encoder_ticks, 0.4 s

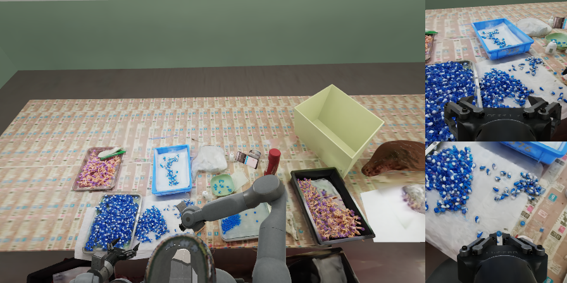R joints 23 78 -88 105 139 -19 54, 388 76 76, 25 17 -95, 59 -81 1, 10. L joints 129 -72 -73 -136 -27 30 32, 293 335 158, 77 -23 -59, -27 -96 2, 102. Camera -89 -58 1297, 66 -1 -75, -2 -100 0
2308,2940,1047,3247,3635,1831,2660,10,3519,1223,1216,506,1741,2389,2409,102

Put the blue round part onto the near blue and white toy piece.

2251,2981,1088,3210,3626,1827,2701,3,3519,1223,1216,506,1741,2389,2409,102
